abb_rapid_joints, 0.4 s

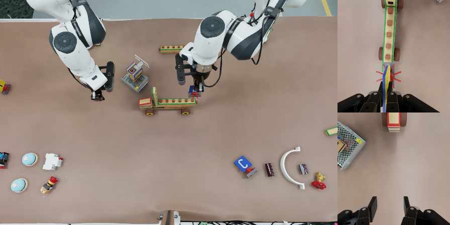R joints 23 -1 4 -131 0 131 -65, 456 -291 200, 0 -1 -100, 100 4 0, 48. L joints -22 8 -22 -116 4 124 40, 439 140 237, 1 -2 -100, -100 -8 -1, 8. Camera 861 37 1038, -35 -2 -94, -1 100 -2
T_ROB_R: MoveAbsJ [22.9,-1.0,4.1,-131.3,0.1,131.0,-64.7], vmax, fine, tool0;
T_ROB_R: g_MoveTo 47.8;
T_ROB_L: MoveAbsJ [-21.9,7.6,-21.7,-115.7,4.1,124.3,40.1], vmax, fine, tool0;
T_ROB_L: g_MoveTo 8.5;

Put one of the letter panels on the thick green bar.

T_ROB_R: MoveAbsJ [22.9,-1.4,4.1,-131.6,-0.2,130.8,-64.5], vmax, fine, tool0;
T_ROB_R: g_MoveTo 47.1;
T_ROB_L: MoveAbsJ [-23.2,13.6,-21.9,-110.8,7.0,123.7,40.1], vmax, fine, tool0;
T_ROB_L: g_MoveTo 0.6;
